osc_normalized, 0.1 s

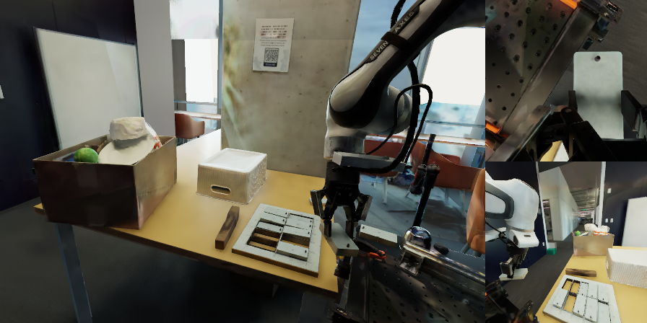R 380 5 240, -15 36 -92, 82 56 8, 49. Camera 352 525 559, 46 -83 -32, -86 -50 5

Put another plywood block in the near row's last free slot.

[0.118, -0.104, -0.051, 0.002, 0.003, 0.179, 0.80]
